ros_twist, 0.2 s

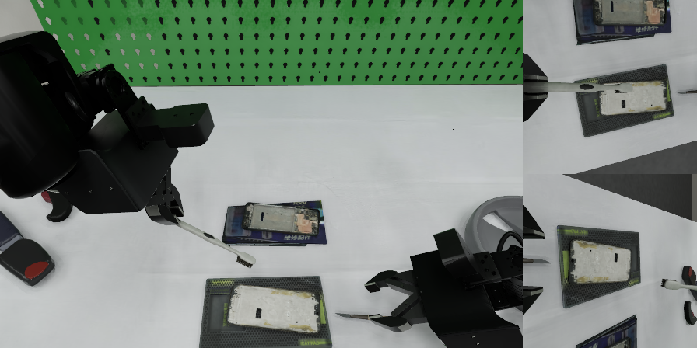R 347 -166 64, 8 81 -58, 100 -10 0, 46. L 427 153 200, -11 -28 -95, -98 19 5, 10. Camera 131 26 580, 70 -2 -71, -2 -100 1

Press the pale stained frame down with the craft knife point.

right_twist: {linear: {x: -0.003, y: -0.032, z: 0.002}, angular: {x: 0.05, y: 0.01, z: -0.01}}
right_gripper: {position: 0.045}
left_twist: {linear: {x: 0.000, y: 0.000, z: 0.000}, angular: {x: 0.00, y: 0.00, z: 0.00}}
left_gripper: {position: 0.003}
